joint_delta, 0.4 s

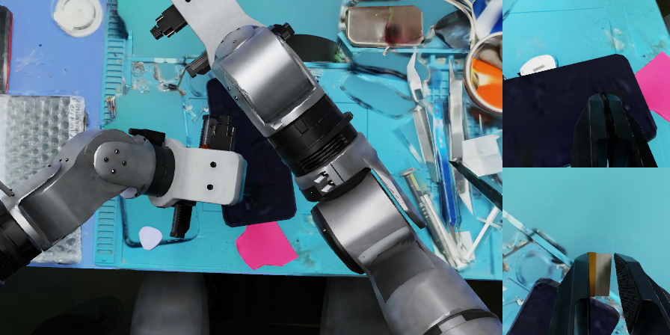R joints -61 12 17 32 8 81 -4, 331 36 27, 38 15 -91, 60 -79 12, 18. L joints -29 52 -50 -14 -17 15 -48, 172 13 32, -11 -76 -64, -99 13 1, 0. Camera 146 1 715, 7 2 -100, 0 -100 -2

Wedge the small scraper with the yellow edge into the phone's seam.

R478499495547499465509487 L510489490527514479503500
